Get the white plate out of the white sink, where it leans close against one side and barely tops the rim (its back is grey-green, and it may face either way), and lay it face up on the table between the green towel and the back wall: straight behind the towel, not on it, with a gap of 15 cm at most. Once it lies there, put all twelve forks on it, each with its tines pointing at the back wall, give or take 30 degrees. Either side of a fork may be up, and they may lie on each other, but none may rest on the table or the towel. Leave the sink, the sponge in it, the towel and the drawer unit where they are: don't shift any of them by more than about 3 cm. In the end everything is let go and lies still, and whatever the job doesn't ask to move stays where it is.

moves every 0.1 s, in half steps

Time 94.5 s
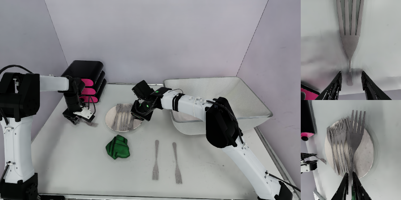C541 R482659396454583532583553482008 L403669398488599504472501404041

R453520527505498532493 L513526494497502494500
R461508510504498524493 L513526494497504494500
R470502504503498518493 L513526494497502494500
R476496504502498514493 L513526494497504494500
R482500499499498510493 L513528494497504494500
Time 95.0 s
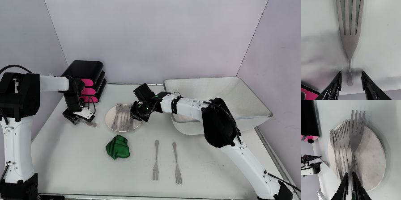C541 R478661399447577534578561483008 L403669398488599504472501404041

R485502496497498508493 L513528494497504494500
R487502496497498507493 L513528494497502494500
R487502496497498507493 L513528494497502494500
R489502496497498507493 L513528494497504494500
R489504496497500507493 L513526494497504494500
R489504496497500507493 L513528494497502494500
R489504496497500507493 L513528494497502494500
R489502496497498507493 L513526494497504494500
R489502496497498507493 L513526494497502494500
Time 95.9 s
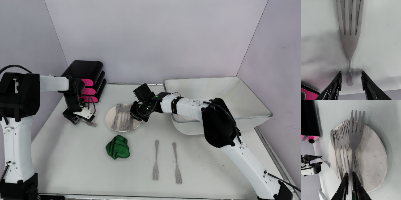C541 R477661399446577534577562483008 L403669398488599504472501404041

R490502498 L513526494497502494500
R492502497 L513526494497502494500
R492504497 L513526494497504494500
R492504497 L513526494497502494500
R492502497 L513528494497502494500
R494502499 L513528494497504494500
R494502499 L513526494497502494500
R493504497 L513526494497502494500
R493504497 L513526494497502494500
R493504497 L513528494497502494500
R493502497 L513526494497504494500
R492502499 L513526494497504494500
R494502499 L513526494497502494500
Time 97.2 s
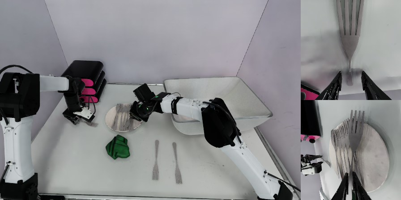C541 R477661399445576534576562483008 L403669398488599504472501404041

R494502499498500502514 L513520494497502494500
R494500499500500502514 L513512494497502494500
R494476499500500502513 L513512494497502494460
R494454499 L513512494497504494460
R520424483501496496500 L513492494495504495476
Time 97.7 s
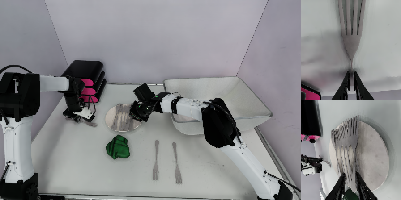C541 R477660399445576534576563483021 L403669398488599505472501404007

R544398469502492488500 L513470492495504495494
R585378445505486479529 L513434494495502495494
R615346432512480474529 L514400498499502494494
R637332425518478473519 L523376491494482485494
R643336428522476472500 L532366473488462475494
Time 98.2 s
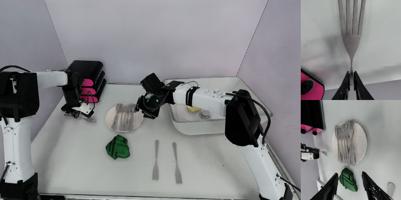C541 R491641388450581531584554492049 L404660399489599502474499403007

R656364431522476470500 L563374462483432470494
R666396431519476465500 L586390455479410469494
R675424428517478463500 L613414457476396471494
R679432425519476463500 L632430464474388474494
R683440424519476465500 L651454472472384476494
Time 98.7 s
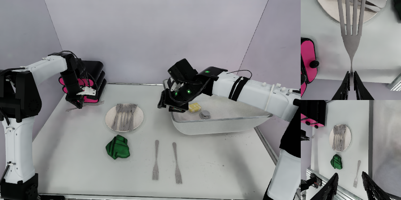C541 R520621375458584535591542508049 L418642397504600496523496403007

R683444424521476465500 L654478477468380476494
R685454424521476467500 L651496484467376481494
R685466422521476465500 L650500492467374483494
R684478420521478463500 L650510502470374486494
R682484420521478463500 L653518508472374488494
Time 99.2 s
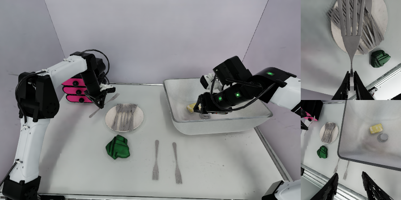C541 R554611362466583544594526522049 L445643397515598490578482440007

R674490422520480461500 L647544513473376492494
R668494423518482461500 L643566521475378494494
R630500434515484463500 L608578522483404494494
R599508445509486468500 L574582523491432493494
R553514462500486476500 L545560520497458492494
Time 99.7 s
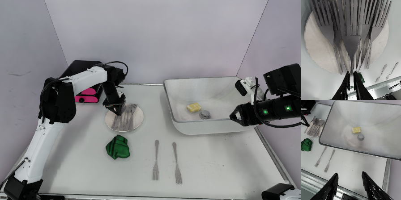C541 R580607352477580555595507529049 L464656398518598488598480492007

R529518478495490482500 L526546514499476492494
R514516486494492487500 L522530511501486492494
R508514489495494491500 L519520505501492492494
R508514489493496493500 L516512502499496492494
R509512491493498493500 L516506502499496492494
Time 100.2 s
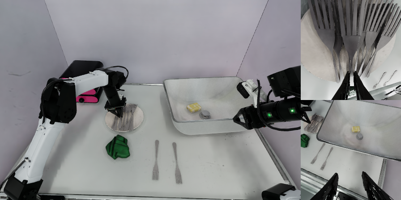C541 R582607351478581555594503533049 L465661400520598490598480499007

R509512491493500495500 L516502500499498492494
R509512491493500495500 L516502500499498492494
R509510491495500495500 L516502498499498492494
R509510491495500495500 L516502498497498492494
R509510491495500495500 L514502498497498492494
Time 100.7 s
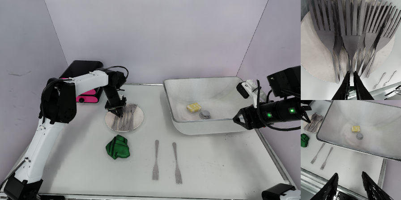C541 R582608351478581555594503533049 L466661400520598491598480499007

R509512491493500495500 L514502496497498492494
R509512491493500495500 L514502496497498492494
R507510493495500495500 L514502496497498492494
R507508493495500495500 L514502496497498494494
R507508493 L514502496497498492494
R507508493 L514502496497500494494
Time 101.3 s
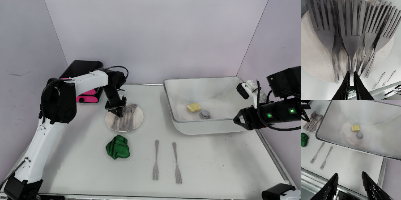C541 R582608350479582554595503532049 L466661400521597491598479500007

R507506493 L512502498
R505506495 L512502498
R505506495 L512502498
R505506495 L512502498
R505506495 L510502499
R505504495 L512502498
R505504495 L510500499
R505504495 L510498499
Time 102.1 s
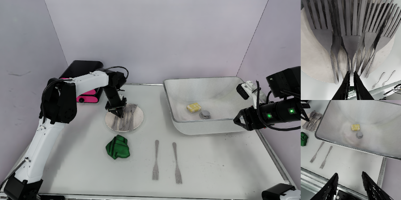C541 R582608350480582553595502532050 L466661400521597490598479500007

R503504495 L508498501
R503504495 L508498501
R503502495 L508498501499500496514
R503502495 L508498499499500496514
R503504495 L508498499499500496512
R504502497 L508498501
R504502497 L508498501
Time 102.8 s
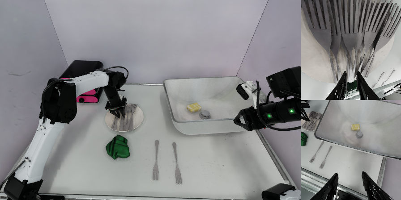C541 R582608350480582553595502532050 L466661400522597490598478500020

R504502497 L508498501
R503502495 L508476501
R503502495 L508452501
R503502495 L512442488504520497500
R504502497 L519442475508538499500
R504502497 L524458446510570501522
R502502498 L531458433514592500522
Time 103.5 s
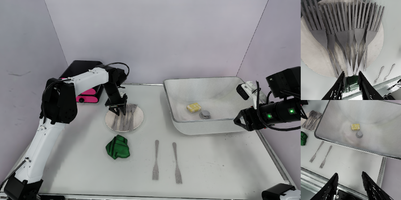C541 R583609350480582553595502533050 L468656398521597488596477485034

L539454423520610499514
L539450419524618498500
L533448422526622496500
L532450427526624496500
L530456429526624496500
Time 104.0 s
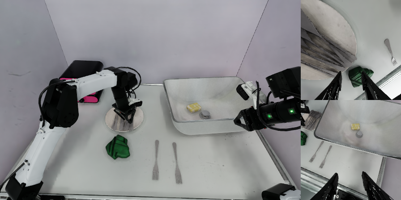C541 R583609350480583553595502532050 L476653384515598486565480426041

L532462427524624496500
L534468426524624498500
L538468428524624496500
L538472432524624496500
L541474433524624496500
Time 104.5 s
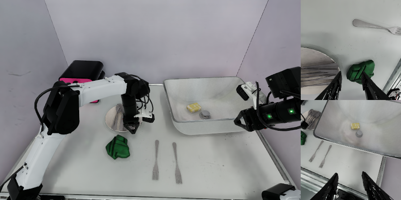C541 R583609349481583552595502532050 L483652369506599487499487401041

L545478437524624496500
L548482438524622496500
L554486441524622496500
L556490443524622496500
L561494449524622498500
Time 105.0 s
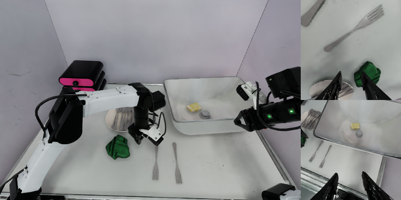C541 R583609350481583552595502532050 L493654357500600494434496425041

L561502450524622498500
L564512454524622500500
L567522460523622503500
L560532469521610505500
L555538476517598506500
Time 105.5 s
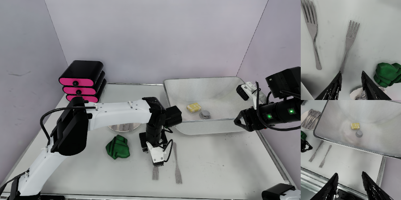C541 R583609349481583552595502532050 L504658347499600504401500484041

L537540492512566502500
L527540502510542501500
L514526512508522499500
L505520509506512499500
L499516504505508503500
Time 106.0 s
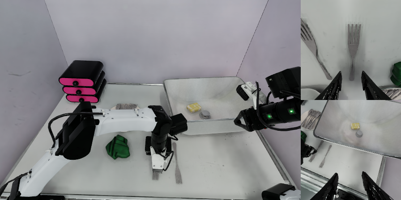C541 R583609349481583552595502532050 L509662346502600508400502506041

L494514503503506504500
L494518503503506504500
L494526501503506504500
L492532501503504506500
L492536501503504506500
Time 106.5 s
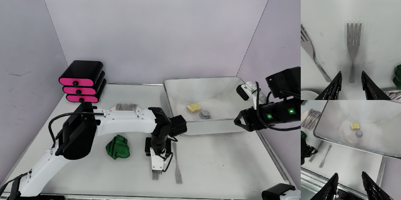C541 R583609350481583552595502532050 L509665347502600508400502506041

L494534501503504504500
L492536499501504504500
L492534499501504504500
L494530501
L494530501501504504500
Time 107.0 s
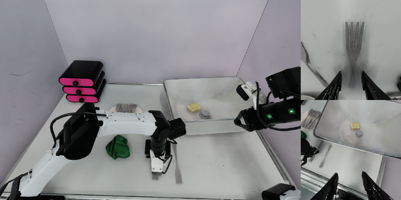C541 R583609350481583552595502532050 L509668347503600508400502506041

L494530499501504504500
L492530499501504506500
L492530499501504506500
L492528499501504506500
L492528499501504506500
L492528499501504506500
L492528499501504506500
L492528499501504506500
L492528499501504506500
L492528499501504506500
L492528499501504506500
L492518499501504506500
L492510499501504506500
L492510499501504506460
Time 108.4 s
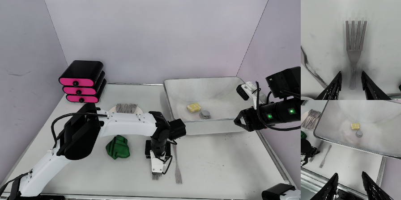C541 R583609350481583552595502532050 L509669347503600509400502507033

L492510499501504506460
L492510499501504506476
L494510499
L494510499
L494510499
L494486499
L494464499
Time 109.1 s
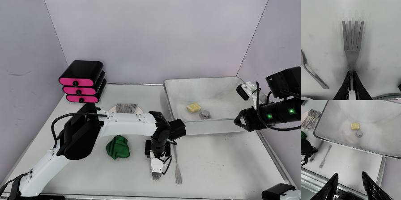C541 R583609350481583552595502532050 L508669347502600508400501507005

L489436506502490502497
L485410510502478500497
L465398523504446499497
L449382538505418495497
L435378554505396493497
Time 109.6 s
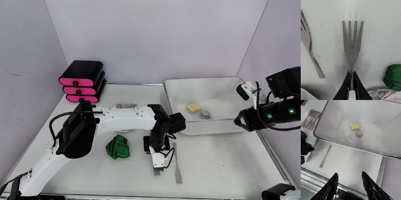C541 R583609350481583552595502532050 L505661349498600507401499485005

L430372561502384490497
L433380565500380488497
L432394561498380486497
L432410557492380487497
L435420552488380486497
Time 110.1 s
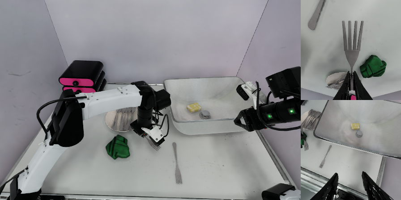C541 R583609350481583552595502532050 L492649362497600506434502425005

L441424553485380482497
L443430555485380482497
L443442555481382483497
L448448556481382483497
L452460558479382483497
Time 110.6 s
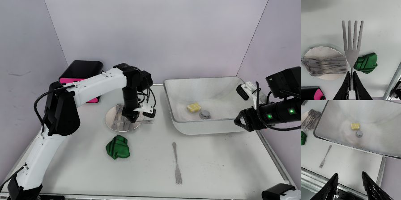C541 R583609350481583552595502532050 L481641375504600498499498400005

L452476558475382483497
L454494557473384484497
L456508559470384486497
L459516563470384486497
L464516568471384484497
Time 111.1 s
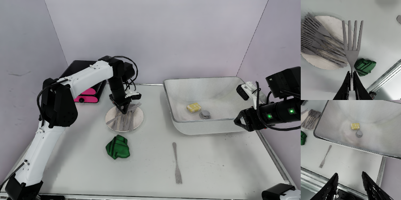C541 R583609350481583552595502532050 L470643388513599490563484424005

L464522568471384484497
L466524574473384484497
L471530579475386483497
L474536581475388483497
L490548558484418484497
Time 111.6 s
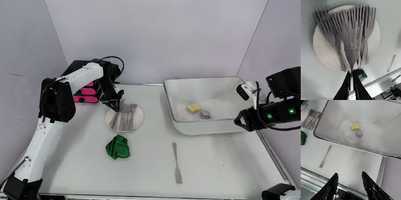C541 R583609350481583552595502532050 L461652402525596487595473484005

L504556538492448487497
L517548518499474490497
L520536511503488492497
L520508515507494491497
L520498511507496491497
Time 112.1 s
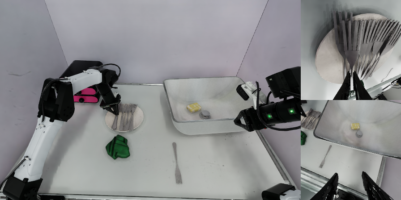C541 R583609350481583552595502532050 L460661405528595488596472500005

L517492506505498491497
L516490502503498493497
L514488500503498493497
L514486500503498493497
L514486500503498493497
L514484500503500493497
L512484500503500493497
L512484500503500493497
L512484500503500493497
L514484500503500493497
L514484500503500493497
L512486500503500493497
L512486500503500493497
L512486500503500493497
L512484500503500493497
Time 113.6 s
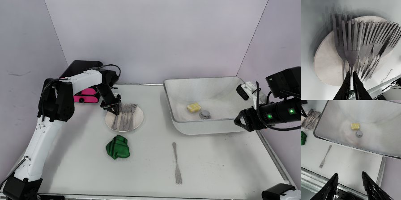C541 R583609350481583552595502532050 L460662405529595489596471501005

L512484500503500493497
L512486500501500494497
L512486500
L510486501
L510486501
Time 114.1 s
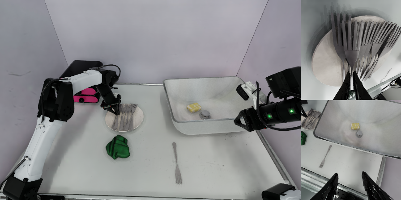C541 R583609350481583552595502532050 L461662405530595489595470501005

L508486501
L507486503
L507486503
L507486503504500497514
L507486503504500497514
L507488503504500497512
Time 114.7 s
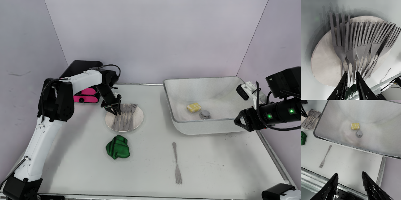C541 R583609350481583552595502532050 L461662406531595489595469501017

L506486501
L504488499
L504486499
L504464499
L506438501
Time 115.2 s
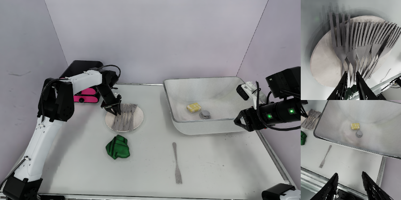C541 R583609350481583552595502532050 L461662405531594489595469501017

L512428482507516503500
L521420465509534507500
L530434427512564514525
L536436402519588521525
L538436389526604523516
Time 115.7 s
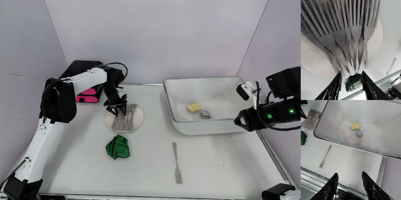C541 R583609350481583552595502532050 L467656396524596485593473474041

L533442382526612524500
L530454386526614526500
L525466393524614529500
L526474399524614529500
L528474403524616527500
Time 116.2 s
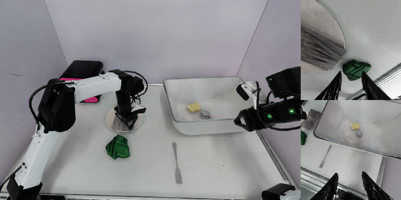C541 R583609350481583552595502532050 L478651372502599489556490418042

L535474410524616525500
L540474415526616524500
L550476426526616523500
L553478432526614523500
L564482440527614520500
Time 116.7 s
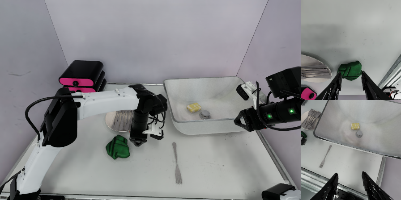C541 R583609350481583552595502532050 L489651352489599504490503401042

L573484449527614518500
L591490462527616516500
L601502471524616515500
L605518485523616517500
L606524490521616517500
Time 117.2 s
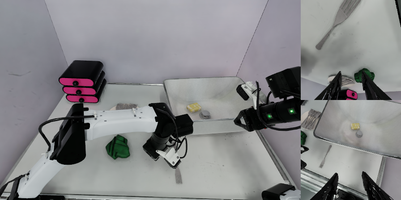C541 R583609350481583552595502532050 L508651341494597522428511432042

L615526511518618510500
L619528523515620506500
L604532531512608502500
L592536531510598499500
L556544524507568503500
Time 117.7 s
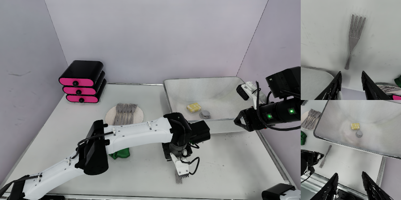C541 R583609350481583552595502532050 L528658344510596526402514487042

L533546519504544501500
L515532520504522501500
L505518518504512499500
L504498516504506497500
L504494514
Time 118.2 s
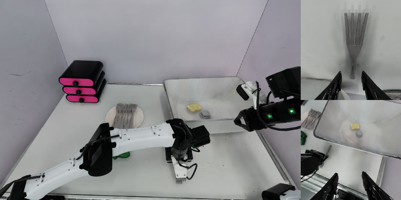C541 R583609350481583552595502532050 L531666345511596525401511501042

L504490514
L504496516
L502502514
L500508514
L500506514
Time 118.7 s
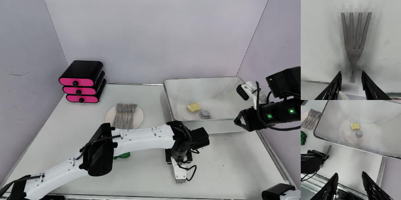C541 R583609350481583552595502532050 L531669345511596524401511501042

L502502514
L502508514
L502512514
L502518514
L502522514
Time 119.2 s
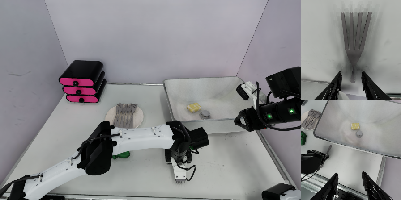C541 R583609350481583552595502532050 L531669345513596525401513501042

L502526514
L502530514
L502530514
L502530514
L502530514
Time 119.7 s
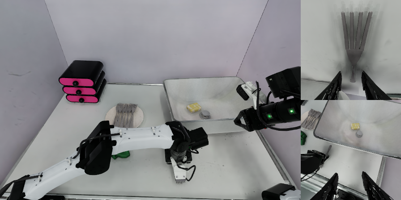C541 R583609350481583552595502532050 L531669345513596525401513502042

L502530514
L502530514
L502530514
L502530514
L500530514
L500520514
L500508514
L500510514502500502460
L500510514502500502460
L500510514502500502476
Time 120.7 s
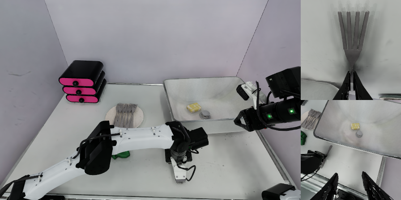C541 R583609350481583552595502532050 L531669345514596525401514502005

L500508514
L500508514
L500508514
L496486513
L489464510
L473432508502488500496
L458400504500476500496
L428368507497444494496
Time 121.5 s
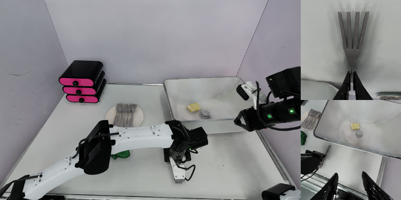C541 R583609350481583552595502532050 L528666344511596524401512497005

L404344510495416491496
L388346521488396488496
L379364530482384488496
L374398537474380490496
L372426537467380493496
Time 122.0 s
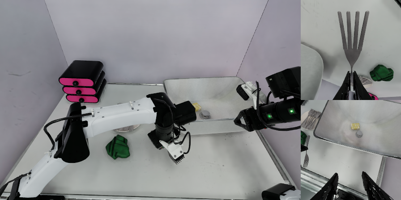C541 R583609350481583552595502532050 L512643348506598520420517442005

L378442536463382493496
L388442539460384492496
L397448542460386490496
L403452543458388488496
L410462548458388488496
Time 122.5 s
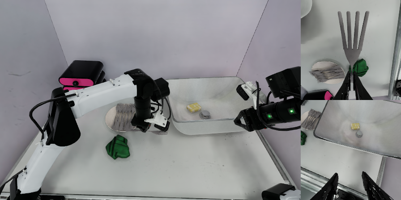C541 R583609350481583552595502532050 L493637359504600501478502403005

L418468550456388486496
L427478555456390488496
L436486558456390486496
L445496565454392489496
L454508570452392489496
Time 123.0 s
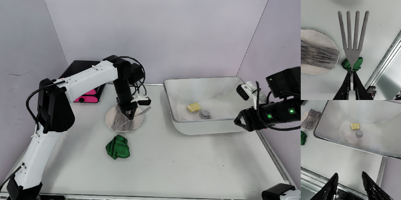C541 R583609350481583552595502532050 L480635374518597485543479412005

L459524579450392489496
L459538579448392490496
L462546584448392491496
L465548590450392489496
L474554597454396489496
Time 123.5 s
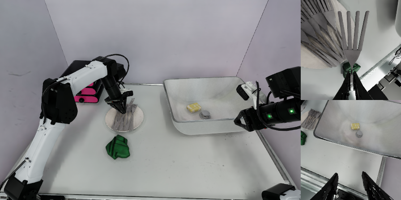C541 R583609350481583552595502532050 L471644391535590475584458466005

L476562595454398489496
L493562576468428491496
L510562555481456493496
L523546533493480493496
L526532524499490494496
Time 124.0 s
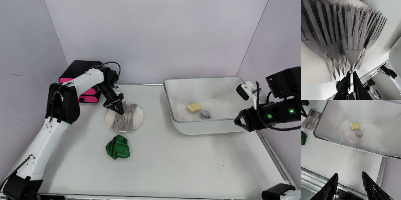C541 R583609350481583552595502532050 L467658403545586475589455506005

L520514515501496494496
L518502510
L515498506
L513496506
L513496504
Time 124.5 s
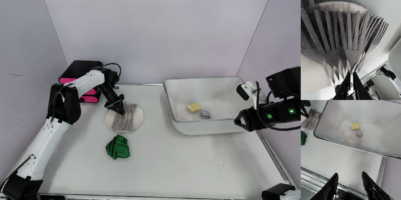C541 R583609350481583552595502532050 L468659404546585476588454507005

L513496504
L512498502
L512498502
L512498502
L512498500
L510498501
L510498501
L510498501
L510498501
L510498501
L512496500
